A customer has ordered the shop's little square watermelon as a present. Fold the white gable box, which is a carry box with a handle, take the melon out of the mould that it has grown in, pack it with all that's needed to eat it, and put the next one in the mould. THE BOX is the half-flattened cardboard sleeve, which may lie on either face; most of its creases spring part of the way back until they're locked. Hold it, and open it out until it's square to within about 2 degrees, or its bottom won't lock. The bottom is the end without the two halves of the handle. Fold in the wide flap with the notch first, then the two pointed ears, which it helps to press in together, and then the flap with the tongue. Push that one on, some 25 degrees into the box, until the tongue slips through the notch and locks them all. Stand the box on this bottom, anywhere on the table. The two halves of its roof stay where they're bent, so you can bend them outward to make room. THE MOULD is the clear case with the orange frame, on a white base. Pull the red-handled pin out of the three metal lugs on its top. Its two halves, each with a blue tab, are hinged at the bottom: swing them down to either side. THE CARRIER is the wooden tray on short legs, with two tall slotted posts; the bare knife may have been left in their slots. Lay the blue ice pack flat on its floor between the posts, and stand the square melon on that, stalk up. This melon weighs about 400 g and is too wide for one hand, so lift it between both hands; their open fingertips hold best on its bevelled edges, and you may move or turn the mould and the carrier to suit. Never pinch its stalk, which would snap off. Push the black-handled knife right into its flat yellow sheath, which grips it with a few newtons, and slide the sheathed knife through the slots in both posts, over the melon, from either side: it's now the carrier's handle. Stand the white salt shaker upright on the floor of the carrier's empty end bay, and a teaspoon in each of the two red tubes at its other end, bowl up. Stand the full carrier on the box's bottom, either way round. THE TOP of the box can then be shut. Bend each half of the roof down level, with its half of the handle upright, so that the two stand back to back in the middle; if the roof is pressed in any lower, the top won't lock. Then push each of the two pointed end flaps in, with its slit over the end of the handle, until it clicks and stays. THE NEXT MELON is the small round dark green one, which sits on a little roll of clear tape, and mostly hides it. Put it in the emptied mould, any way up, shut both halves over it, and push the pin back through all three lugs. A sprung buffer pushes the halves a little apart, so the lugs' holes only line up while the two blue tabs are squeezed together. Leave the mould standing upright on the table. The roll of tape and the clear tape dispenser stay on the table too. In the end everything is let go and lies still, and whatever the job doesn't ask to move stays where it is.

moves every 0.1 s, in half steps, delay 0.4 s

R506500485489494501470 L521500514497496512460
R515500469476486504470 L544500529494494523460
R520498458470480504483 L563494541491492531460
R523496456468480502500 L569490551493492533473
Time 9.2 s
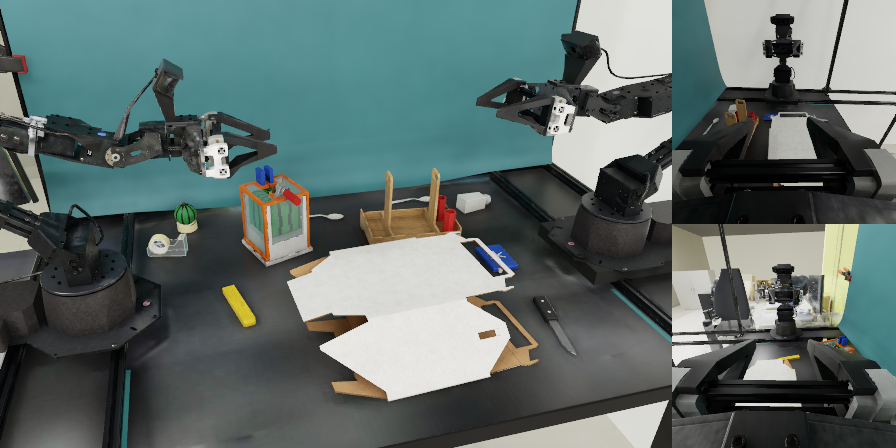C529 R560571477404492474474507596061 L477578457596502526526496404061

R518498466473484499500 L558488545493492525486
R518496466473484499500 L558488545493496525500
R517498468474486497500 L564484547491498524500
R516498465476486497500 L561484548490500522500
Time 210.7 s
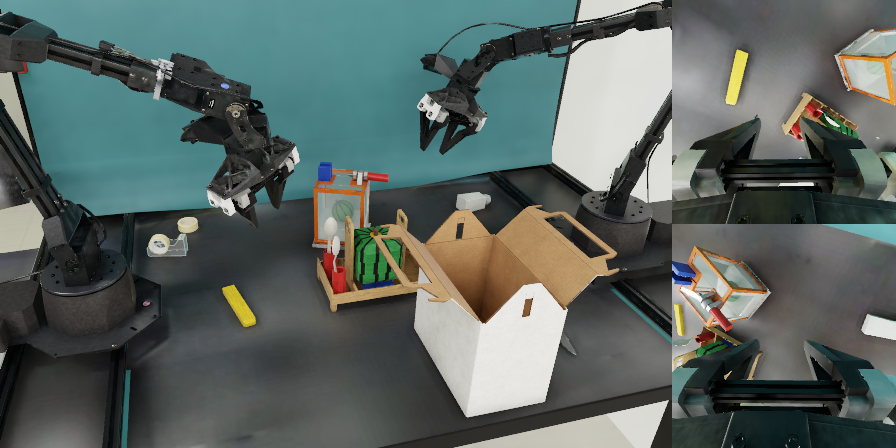C529 R550613529455589501578539548053 L469618457506596526566477572045

R536508512485528502500 L477578462503522528500
R536508512483530501500 L477580462504522530500
R532508511484526500500 L478570467505520526500
R534510514483530501500 L477564471504518524500
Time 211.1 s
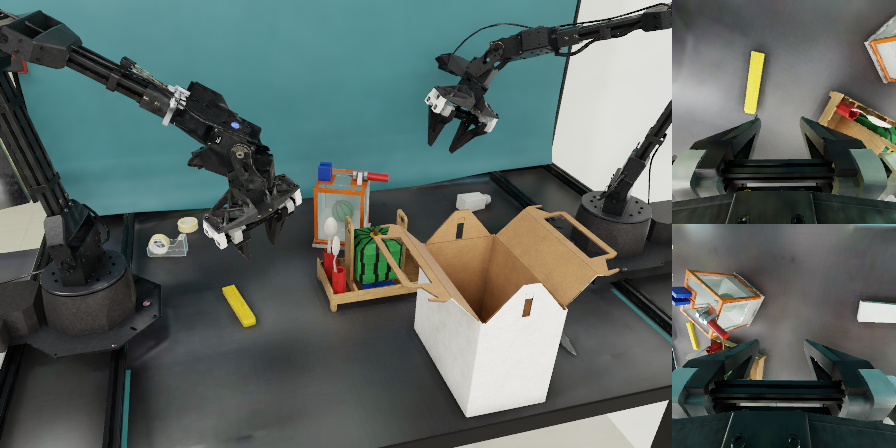C529 R555613532454589501584544532053 L467628452497596527576484564045

R539510515481534503500 L478562473504518522500
R543514518477538502500 L480548482503512518500
R545520519475540501500 L484528489503506511500
R543526516473540501500 L486516498502502509500
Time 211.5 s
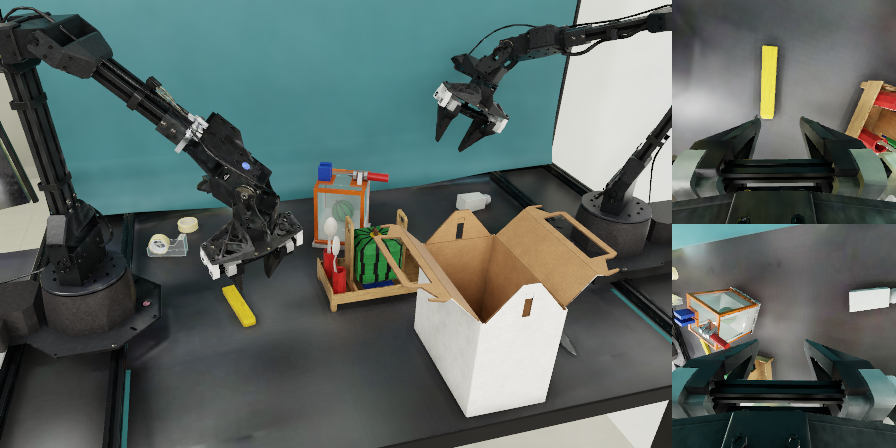C529 R560613535452588502587547514053 L465638446488595530584493554045

R541530516473540499500 L488514499502502507500
R540540513472538496500 L488512499502500507500
R538546513470536496500 L488512499502502507500
R537558510466534495500 L488510499
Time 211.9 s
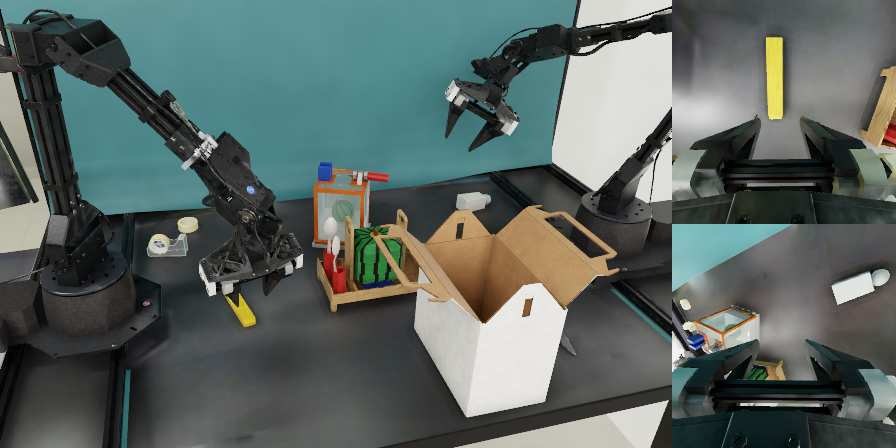C529 R567615540450587503586549484053 L464643444485594532588498548045

R537562510465534492500 L492506500
R535564508465534492500 L496502499
R533562507465534492500
R533562507465536492500
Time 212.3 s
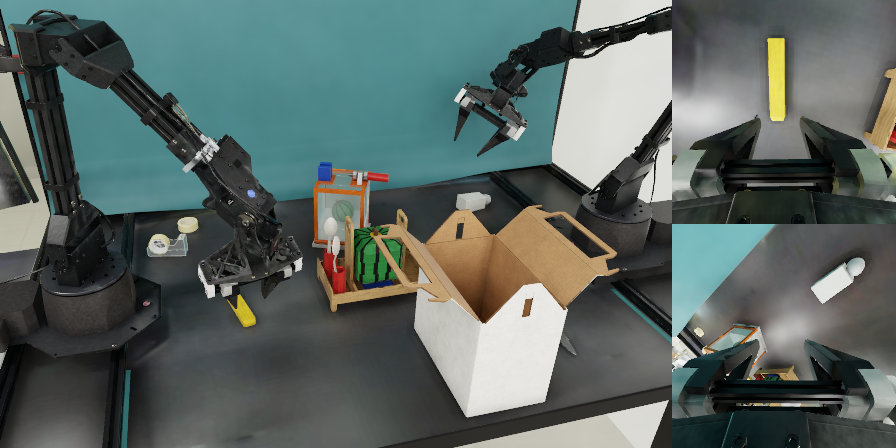C529 R573621543451587501579545458053 L463644443483593532588500548045

R534562505464534494500
R534560503464534494500
R532558503464534494500
R522542496474522495500
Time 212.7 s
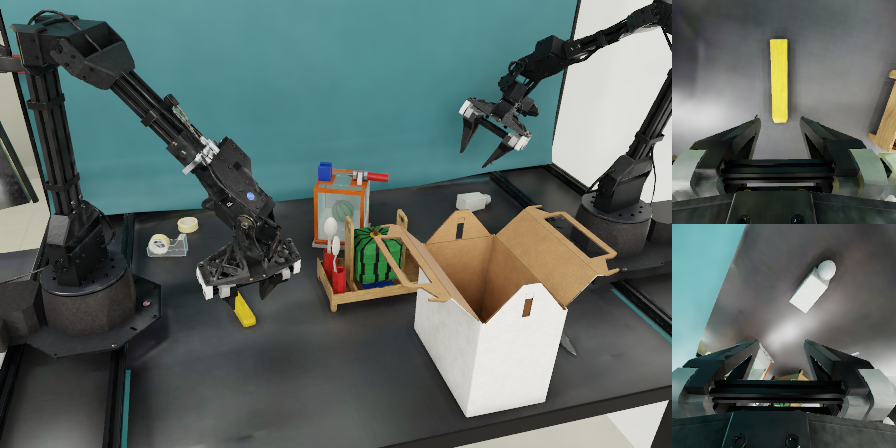C529 R578628546454589496571534438053 L462644443482593533588500548045

R520536495478520496500
R518534495478520498500
R519534497478520498500
R516528494480516497500
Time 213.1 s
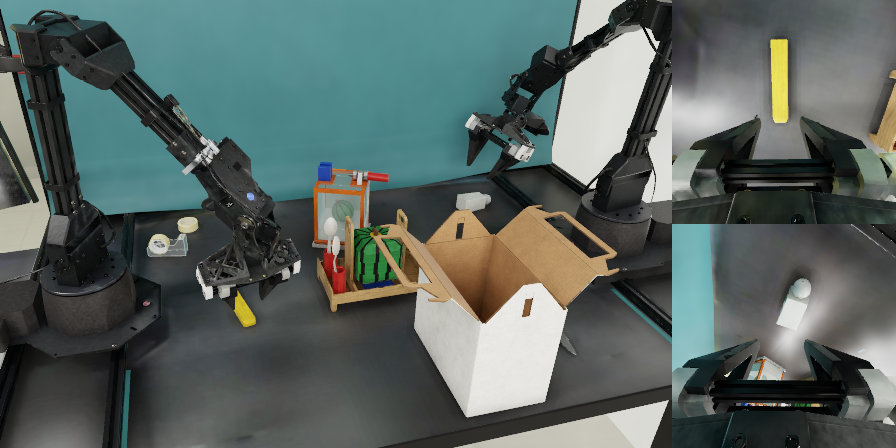C529 R583638548455589489556518419053 L462645443482593533588500548045

R512522493484512498500
R510520494486512498500
R509518496486512498500
R509518496486512498500
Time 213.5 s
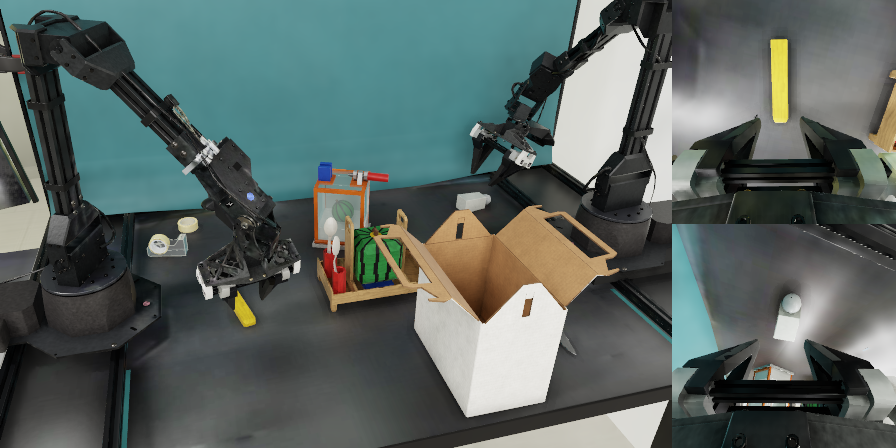C529 R585642549455588486548511413053 L462645443482593533588500548045

R509516496487512501500
R507512496490508499500
R505508491492504500500
R503504490494502500500
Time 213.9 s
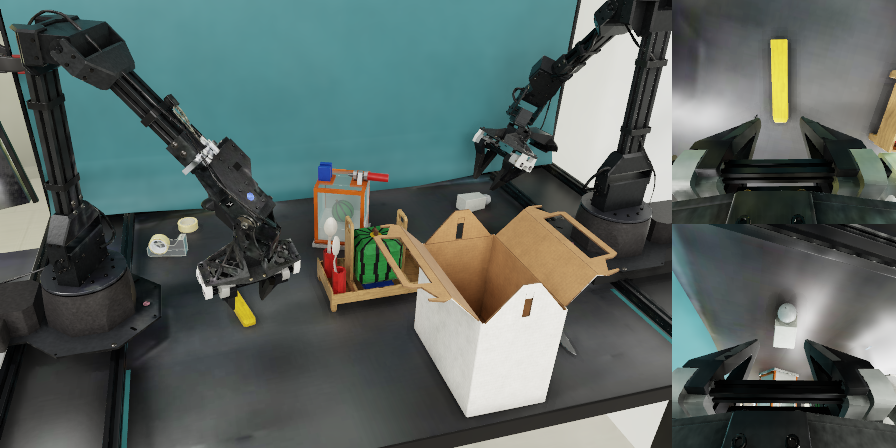C529 R587645549455588483542504409053 L462645443482593533588500548045

R503504490
R503504490
R503504488
R503502490
